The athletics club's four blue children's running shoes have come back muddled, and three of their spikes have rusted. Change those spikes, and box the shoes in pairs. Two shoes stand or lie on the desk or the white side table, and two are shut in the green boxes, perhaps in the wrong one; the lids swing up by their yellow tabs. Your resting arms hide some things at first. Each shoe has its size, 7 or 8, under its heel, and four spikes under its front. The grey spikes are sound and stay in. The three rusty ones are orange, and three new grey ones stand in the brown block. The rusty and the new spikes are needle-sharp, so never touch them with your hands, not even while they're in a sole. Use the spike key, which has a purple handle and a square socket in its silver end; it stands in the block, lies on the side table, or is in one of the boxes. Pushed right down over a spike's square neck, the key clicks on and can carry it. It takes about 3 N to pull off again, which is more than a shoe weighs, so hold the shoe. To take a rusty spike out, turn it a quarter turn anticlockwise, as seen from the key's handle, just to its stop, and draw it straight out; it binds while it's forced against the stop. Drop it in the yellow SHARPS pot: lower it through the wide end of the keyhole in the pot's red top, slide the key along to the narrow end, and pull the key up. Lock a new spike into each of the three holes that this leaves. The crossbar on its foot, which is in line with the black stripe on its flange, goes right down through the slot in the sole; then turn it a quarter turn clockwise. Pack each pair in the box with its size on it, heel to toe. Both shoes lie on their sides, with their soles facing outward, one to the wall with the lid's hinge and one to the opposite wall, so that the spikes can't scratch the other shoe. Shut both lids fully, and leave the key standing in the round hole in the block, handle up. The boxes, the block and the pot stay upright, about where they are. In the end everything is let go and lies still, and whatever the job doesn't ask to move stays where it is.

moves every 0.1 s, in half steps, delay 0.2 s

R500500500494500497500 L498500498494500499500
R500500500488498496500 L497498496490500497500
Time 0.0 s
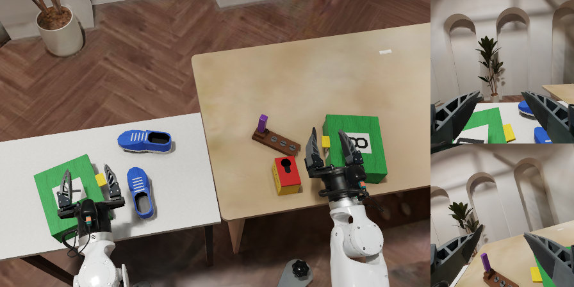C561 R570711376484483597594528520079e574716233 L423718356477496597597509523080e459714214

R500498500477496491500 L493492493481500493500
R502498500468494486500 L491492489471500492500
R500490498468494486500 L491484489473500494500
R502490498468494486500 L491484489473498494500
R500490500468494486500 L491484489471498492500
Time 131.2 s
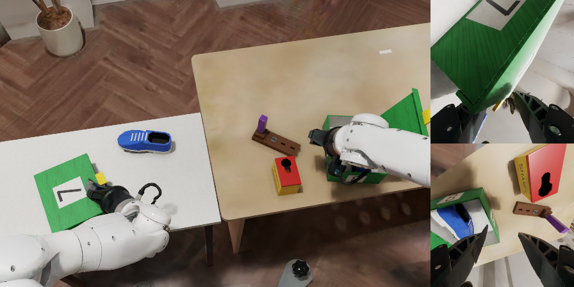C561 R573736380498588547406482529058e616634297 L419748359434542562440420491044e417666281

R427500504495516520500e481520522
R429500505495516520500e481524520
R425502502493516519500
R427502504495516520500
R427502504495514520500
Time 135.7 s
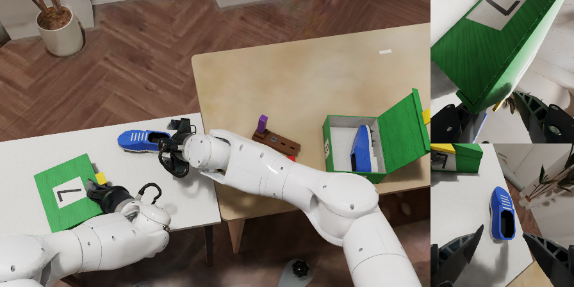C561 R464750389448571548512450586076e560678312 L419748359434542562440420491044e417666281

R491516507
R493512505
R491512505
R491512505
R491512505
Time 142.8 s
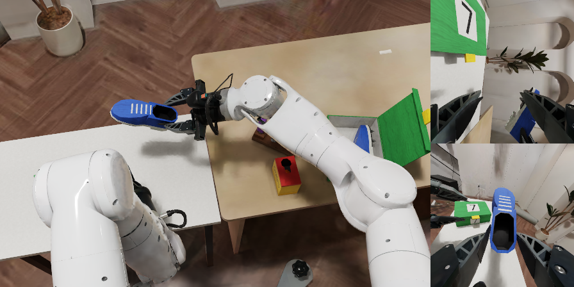C561 R468708385410542509499477597047e574669315 L445720360461519590495402519075e458628303

R515456494489488521490 L528454514496528528500
R512466498492492517490 L528454514496528528500e560462488
R508472497494492513490 L526452514496526530500e559462484
R504486497495496507490 L530452516496528530500
R500494500 L526452516498528528500
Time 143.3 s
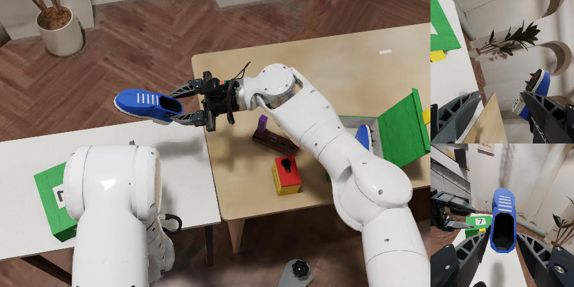C561 R472698383404527497492484598047e572669316 L453709363482516597526406521075e470619301

L526452514498526530500
L525456511496524528500e501454474
R502504500 L515468510498516518500e474464482
L505470509500510512500
L515474508498514514500
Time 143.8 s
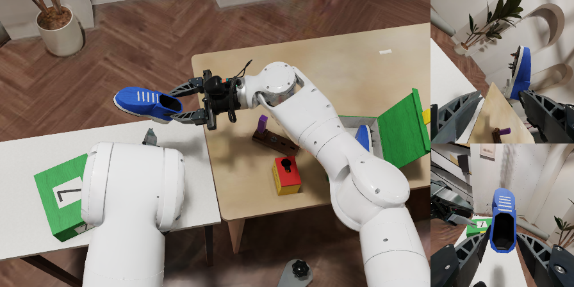C561 R471697383403525497493485599047e571669316 L460699366500517598551415515075e476610296

L513474508498514516500e488472482
L509476507500510512500e472474484
L505480505501506506500
L507484505499506506500
L505486505499508508500e485482488
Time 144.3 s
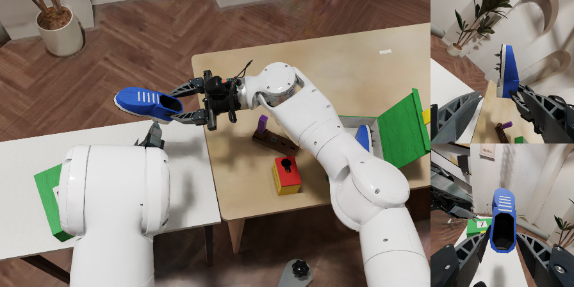C561 R472697383403525497493485599047e571669316 L464695368509519598561421510075e473604292

L505484505499508508500e480482487
L503484504501506506500
L504488503501504504500
L500494502
Le488494496
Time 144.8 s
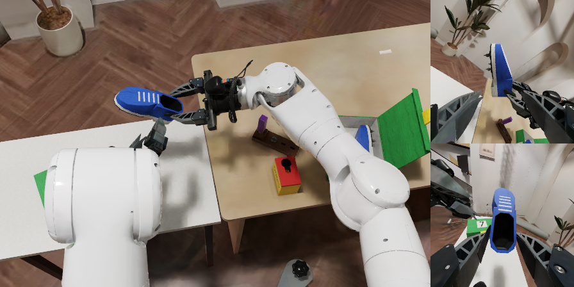C561 R472697383403525497493485599047e571669316 L466692368514521597566425507075e472601290

Le488496498
hold
hold
hold
hold
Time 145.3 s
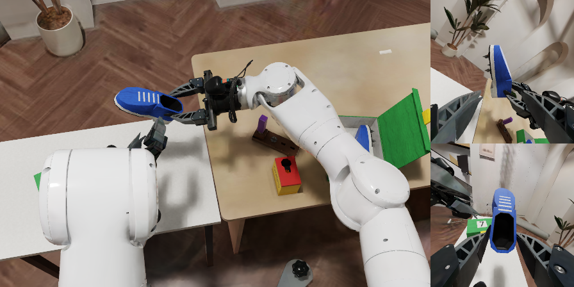C561 R472697383403525497493485599047e571669316 L466691368514521597566425507075e471600289

L501504520498500498500
L503506539
L505504541499500496500
L505504523
L504504517
L504508519
L506508519e487506506
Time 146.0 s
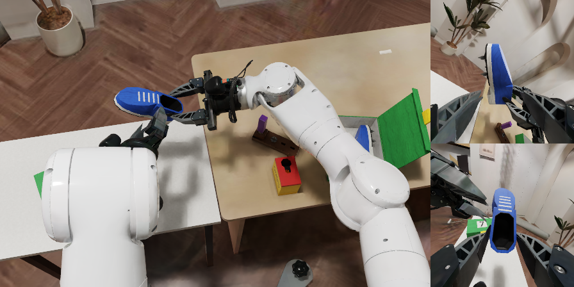C561 R472697383403525497493485599047e571669316 L466692376514522597564424508075e471601290

L506506517e487504504
L502504516
L502504514
L502506514
L502506512
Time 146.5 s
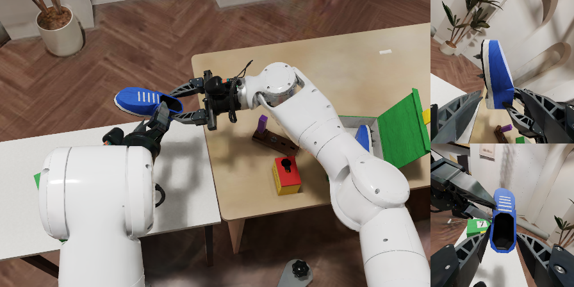C561 R472697383403525497493485599047e571669316 L467693380514522597564424508075e470603292

L503504506
hold
hold
hold
L502502500500500500460
L500502500500500500460
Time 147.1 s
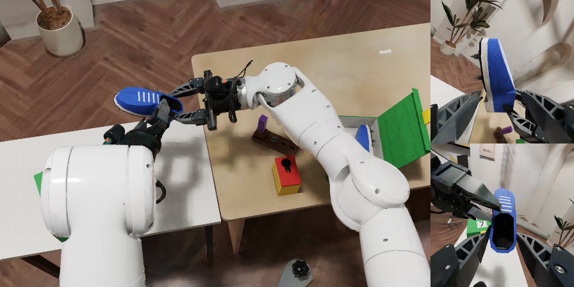C561 R472697383403525497493485599047e571669316 L467694382514522597564424508075e470604292

L500502500500500500460
L500500500500500500460
L500500500500500500460
L500498500500500500460
hold
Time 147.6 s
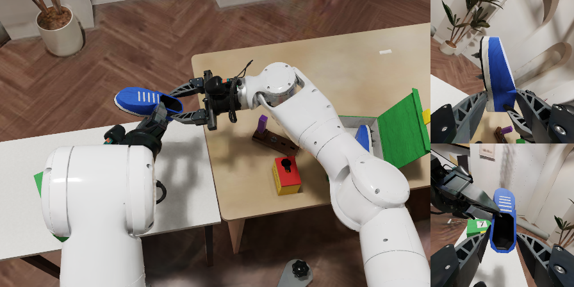C561 R472697383403525497493485599046e571669316 L467694382514522597564424508050e470604292

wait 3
R500500500500500498522
R500500500500500498522
R502500500502500500518
R502504500
R502504500
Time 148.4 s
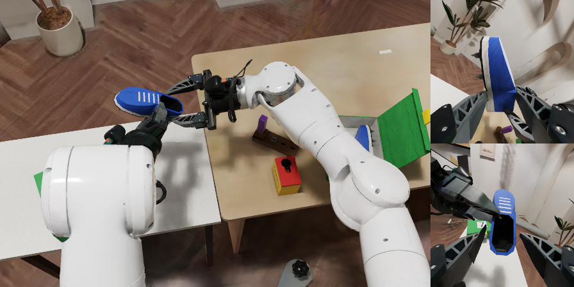C561 R471697383403525497493485599067e571669316 L467694381514522596564424508050e470604292

hold
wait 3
R510498501
R522494501
R542488502
R556484501
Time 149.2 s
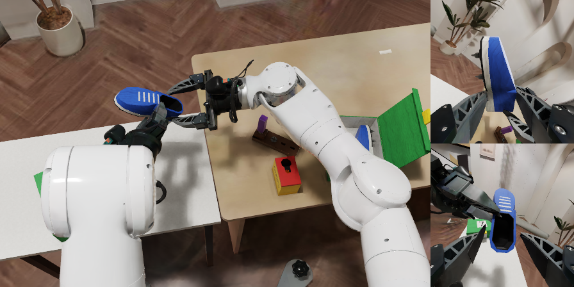C561 R473697383403526497493484598067e573668316 L467694381514522597564424508050e469604292

R562494506503496492500 L500500500499500492490
R557506508508494485500 L502500500498498482490
R549514513513492478500 L502500500498498469490
R545524514516488472500 L502500498497498461490
R538526515516486472500 L498502498495496461490
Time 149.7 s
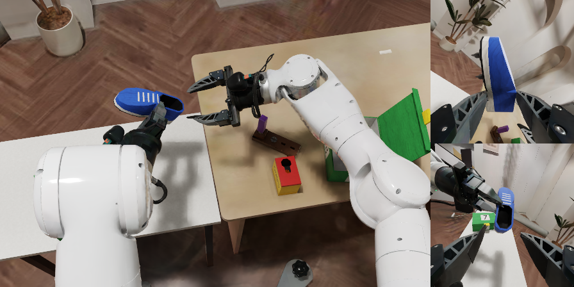C561 R488698384407536494486481597067e577665316 L468694382516521596554416509050e466604292

R536526515516488472500 L500502498495496461490
R538528515516488472500 L502500498497496461490
R539526513516488472500 L502502498497496461490
R537526513516488470500 L502502498497496459490
R539526511516486470500 L500502498497496459490
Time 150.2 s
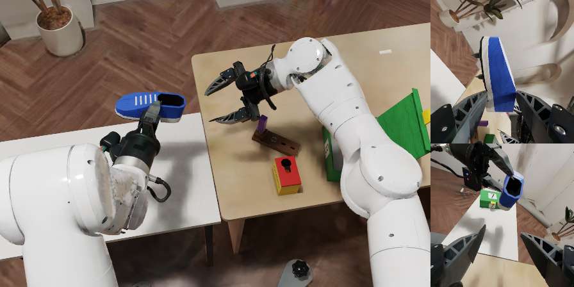C561 R499706388421560491469473591067e570658318 L469694381520518596521403514050e455605292

R537526513516488472500 L500502498495496461490
R537528513516488472500 L502502498495496461490
R539528513516486472500e466488499 L504500499497496459490
R537528511516486470500 L504502499497496459490e450524493
R537528511516488470500 L503502496495494461490e452526494
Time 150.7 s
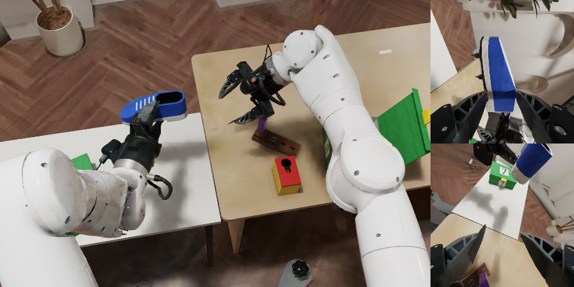C561 R509714391441580492450471582067e564653319 L470693381524514596485403517050e444609291

R539528513516488472500 L503502496495496461490
R543528512516486472500e516492502 L506502497495496459490
R541528511516486470500 L504506497495496459490
R541528510516486470500 L507504495495496461490
R541528510514486472500 L504504497495496461490
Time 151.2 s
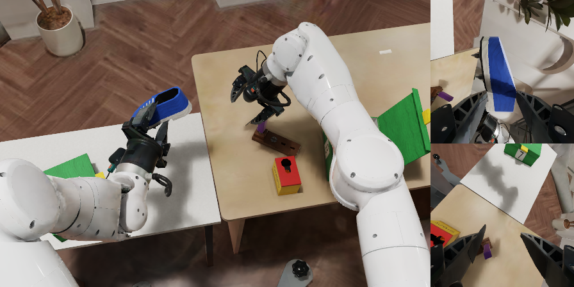C561 R520722394465594500434476571067e564651319 L471693380524508597451415520050e435615289

R541528510514486470500 L509502495497496459490
R537526511516488472500 L507504495497496463490
R522516505508492483500 L504504497497498477490
R520512505506494487500 L504504499496498481490
R519514507508492485500 L504502499497498477490
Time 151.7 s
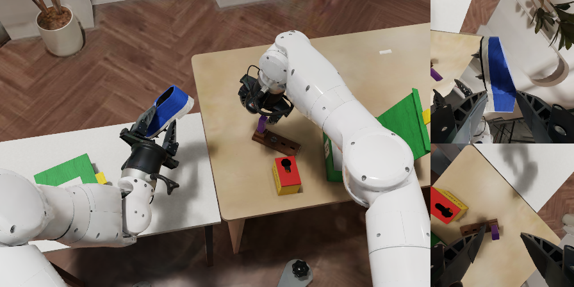C561 R530729396487599509422485561067e568650319 L473693379523504597427435520050e429621289

R516514504508492487500 L504502497499500480490e480522495
R518510504506496489500 L503502496498498484490
R512504504505498493500 L500502498499498490490
R508504503505498495500 L504502497500500488490
R510506503505496493500 L504502497498500482490
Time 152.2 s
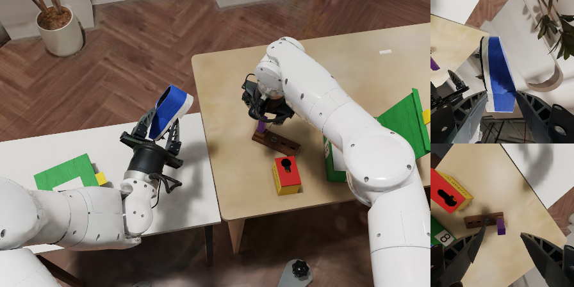C561 R534733398498599515418490556067e569649319 L474693379522502597418446520050e426625288

R512506504503496492500 L504502499497498479490
R512506504503496492500 L504502499496498481490
R508504503503498494500 L504502497500498488490
L503502496
L502504498
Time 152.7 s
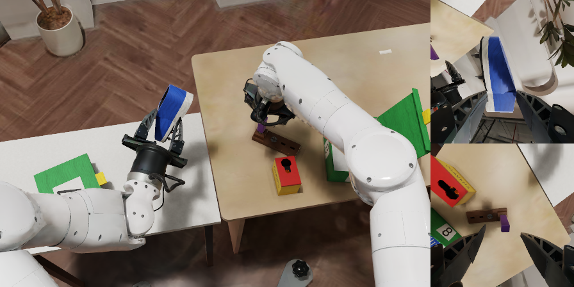C561 R537734398503598518416493554067e570649319 L475693379521500598411459519050e424627288

hold
hold
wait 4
R499522506500498498483
R499540508500498498483
R499546504498500500490
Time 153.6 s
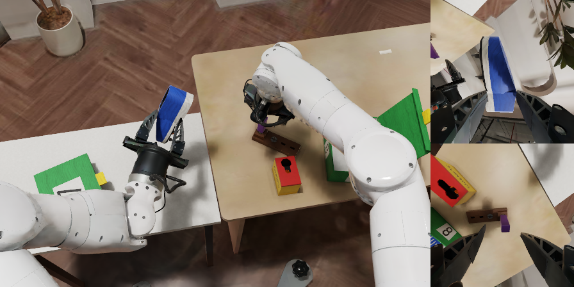C561 R537735399504598519415493553060e569650319 L475694379521500598411459519050e424628288

R502526502
R504520503
R503522504
R504524501
R502520500
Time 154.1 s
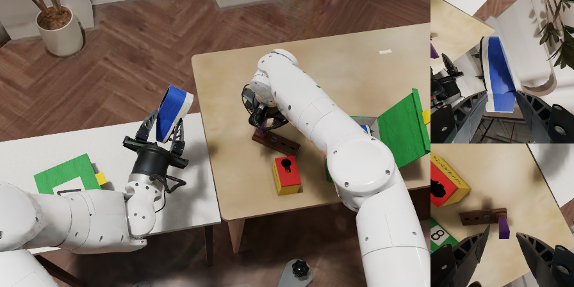C561 R536742401504598518415493553051e563655319 L475694379521500598411459519050e424628288

R502518502
R502518500
R502518500
R504514501e471520492
R502508500
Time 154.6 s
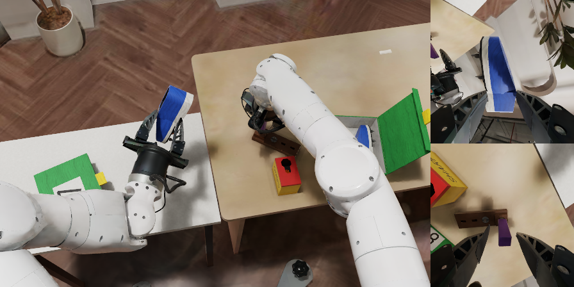C561 R537747401504598518415494553051e559659318 L475694379521500598411459519050e424628288

R500504498e484508496
Re488506496
Re488506496
Re486506496
Re486506496
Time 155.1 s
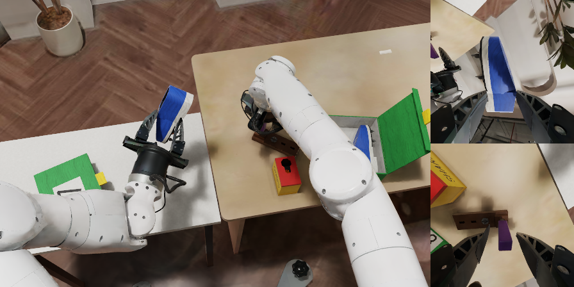C561 R536748401504598518415494553051e557660317 L475694379521500598411459519050e424628288

Re486506496
Re486506496
Re486506496
Re486506496
R500500500500500500460e484506496
R500500500500500500460e484506496
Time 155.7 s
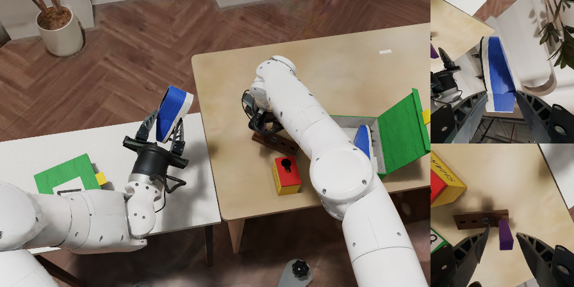C561 R537748401504598518415494553051e558660318 L475694379521500598411459519050e424628288

R500500500500500500463e484506496
R500500500500500500481e484506496
R498500500500500500481e484506496
R498500500500500500481e484506496
Re484508496
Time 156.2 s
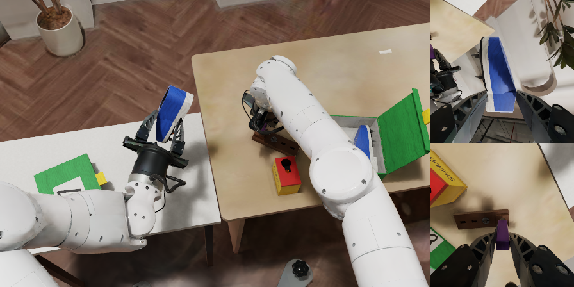C561 R537748401504598518415494553020e558660318 L475694379521500598411459519050e424628288

Re484508496
Re486506496
Re486506496
Re486506496
Re486506496
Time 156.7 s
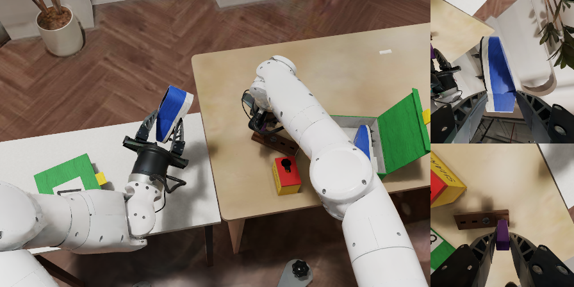C561 R537748401504598518415494553020e558660318 L475694379521500598411459519050e424628288

R502492500e496498499 L510510501495502489490
R502484500e506490503 L518522502491504479490
R504466501e519478507 L528534504488504472490
R504454501 L534540504486502468490
R504448503 L538544505485504464490e482560498
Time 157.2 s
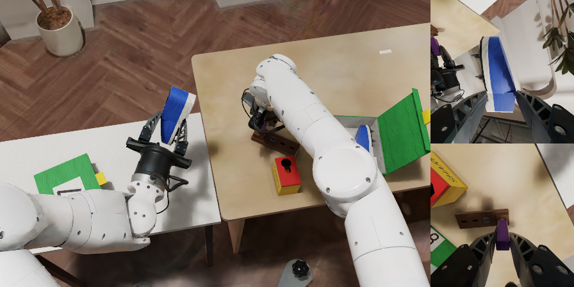C561 R537745401504598517416494553020e561657318 L478697379522502597406473522050e424632289

R502448500 L540546503485506464490e477568493
R502450484501504506490 L529546506483502463490
R504452470500506512490 L534546504483504463490
R509460461500508516490 L538540505485504464490e491568491
R506468458502510516490 L538544503485504464490e490578487
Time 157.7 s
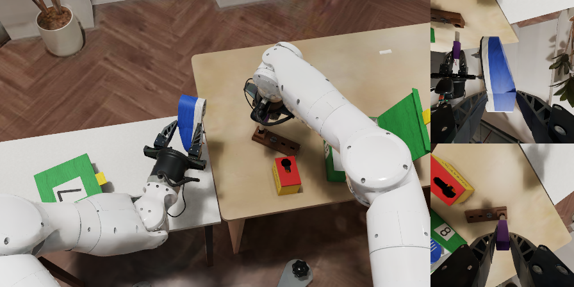C561 R538733398501598518417491555020e573649318 L487708381528508596404508527050e421646289

R504472456502508518490 L532546502485502462490
R502472454502508518490 L532548502485502464490
R506472456504510519490 L538544503485504464490
R504474454504510519490e575502466 L542542504485504464490e507574481
R504474454502510518490e569506465 L540544503485504464490e509578477
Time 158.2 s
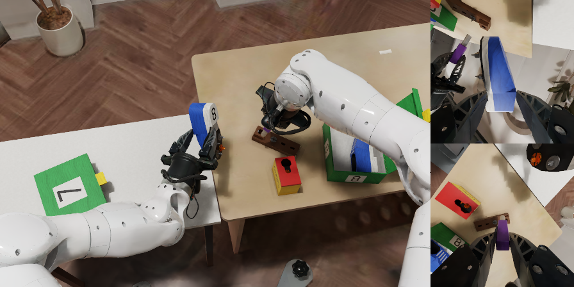C561 R539726387487597521425477563020e594643313 L496718383534510594414543527050e422662286

R502474454502510518490 L534548503483504461490
R504474454502510518490 L536548503483504463490
R506474456502508516490 L538542503484504466490
R503484474501504510490 L526526499491502479490
R499490478501504510490 L522522499492502483490
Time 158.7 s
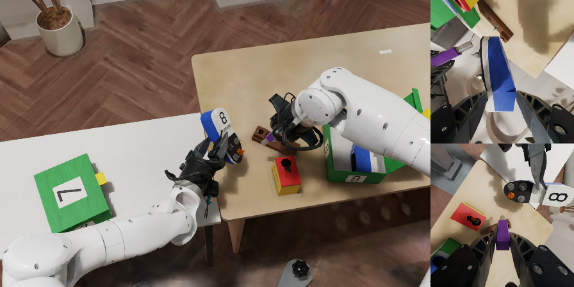C561 R540720376475594524436465569020e610643305 L505728384540511591433572521050e425677283

R497490477503506510490 L528520502493504479490
R501492476501506510490 L526522501493504479490e519536490
R499494480499504508490 L520518499494502485490
R497502490 L516514498496502487490
R494506497 L518510498496504487490
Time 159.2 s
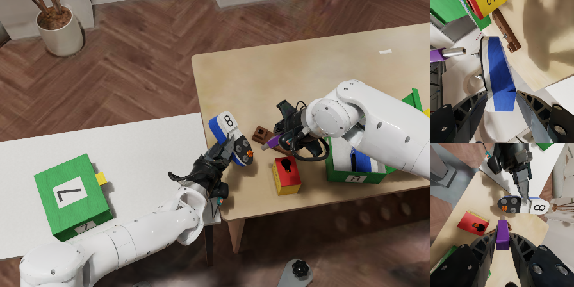C561 R540718371469591526442460571020e616644300 L509734385543510590445582517050e429684282

R494510499 L516510500495502489490
R494510501 L516508500495502489490
R494512501 L518508498496502487490
R496508499 L516506498497502490490
R498506498 L512504498
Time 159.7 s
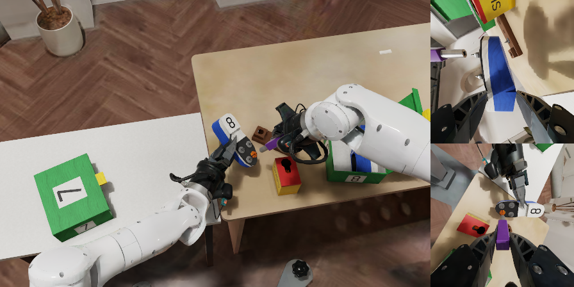C561 R539719371468591526443460571020e616644299 L511736385545509589454587514050e432688281

L508498499
L506496499
L508496497
L508496497
L508496497
L506496499
L504498499
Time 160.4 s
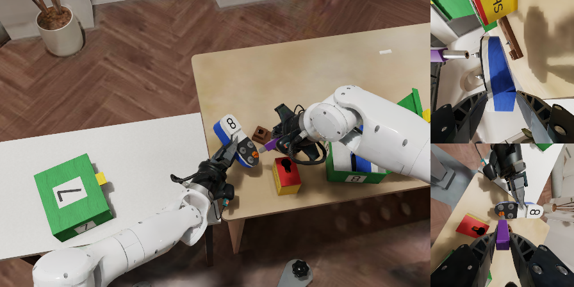C561 R538720371468591526443460571020e616645300 L512737385545509589455588514050e433689281

hold
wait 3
R500510502
R499520504498500500490
R502516502
R498512502
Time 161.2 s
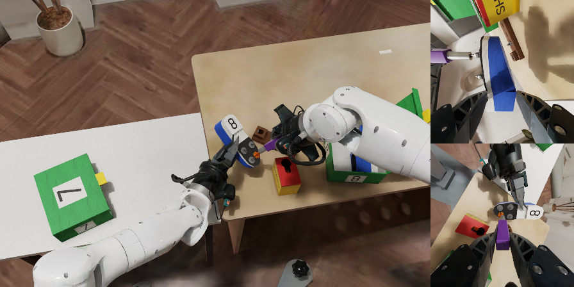C561 R538722371468591526443460571020e615645300 L513737385546509588456589514050e433689281

R494512501
R492516501
R494514503
R498508502
R498508502
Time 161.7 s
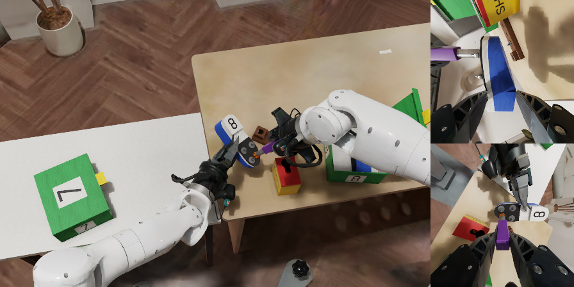C561 R537725371468591525442460572020e614646301 L513737385546509588456589514050e433689281

R496510503
R496510501
R496508501
R498506502
hold
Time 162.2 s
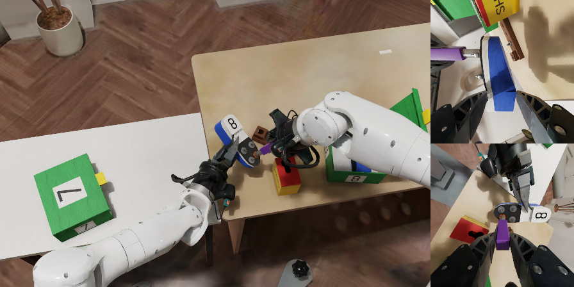C561 R536727372468591525443460572020e613647302 L513737385546509588456589514050e433689281

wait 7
R500502500519460492490
R500502500540418487490
R503502496546404486490 L504498499
R503502496544406486490 L504498499
R503502494544406486490
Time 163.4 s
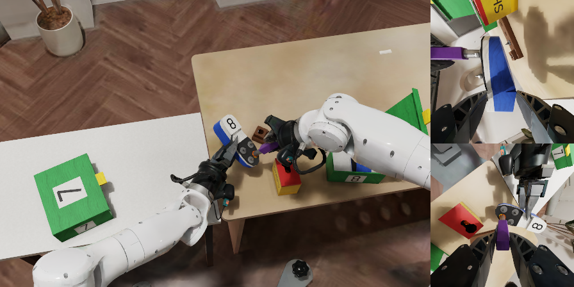C561 R535727373461587530415454524020e615647300 L512737385545509589456589513050e433689280

R503502496544406488490e514520486
R503502496544406488490e507518491
R501502496546400486490
R501500496530434490490
R503500494513466494490
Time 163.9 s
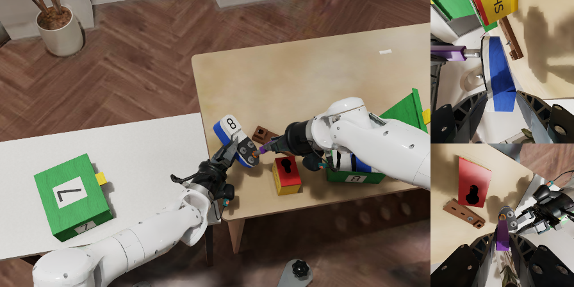C561 R535727372447581527426472439020e618648297 L512737385545509589456589513050e433689280

R504496497500496498490
R504492497496506499490
R504488497
R506484497 L494502503
R508478497 L492504503
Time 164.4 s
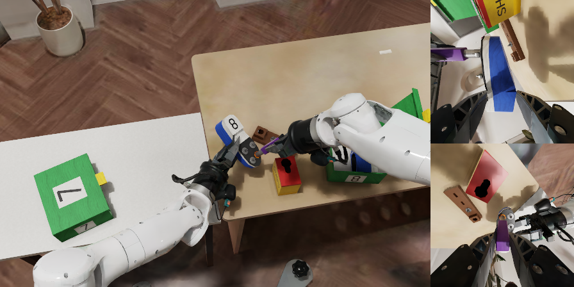C561 R537726372447581524433477429020e619647297 L514737385546508588456589515050e433689281

R510474499 L490506503
R512466500 L492508503
R516462498 L492506503
R518476500501492492490 L494504501
R518496502500482482490
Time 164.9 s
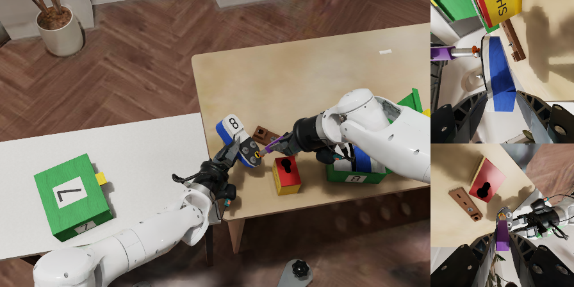C561 R539720370446581523434476429020e619645296 L513737385546509588456589514050e433689281

R518504504501476476490
R520506505501474474490
R520506505499474474490e462456531
R520506505499474474490e458452531
R515500508502484482490
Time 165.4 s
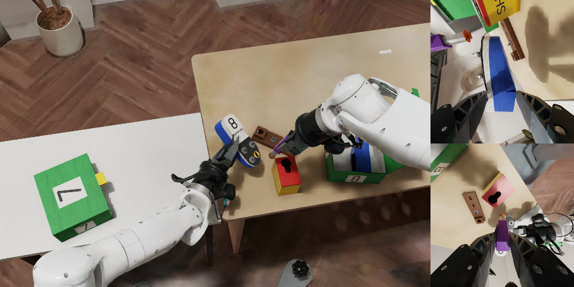C561 R544722369460591512447488416020e615640300 L513737385546509588456589514050e433689281

R511498508502488486490
R516502504500484484490
R511502506500482484490
R513502506500482482490e463468517
R514502504500482482490e461466517
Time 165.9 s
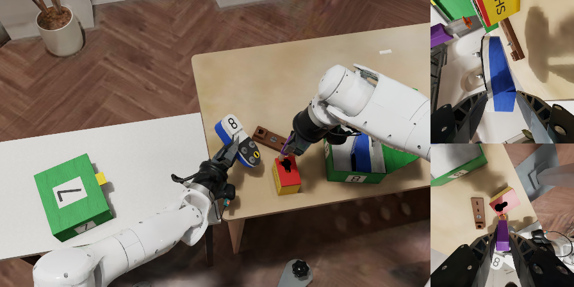C561 R548723370474596506461495408020e607633305 L513737385546509588456589514050e433689281

R515502506502486484490
R507500505501494492490
R501498504
R499496504
R501496504
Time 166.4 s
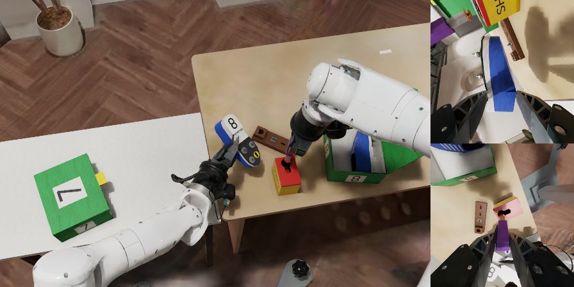C561 R550724370483598504470498405020e602629307 L513737385546509588456589514050e433689281

R499496504
R500496502
hold
hold
hold
hold
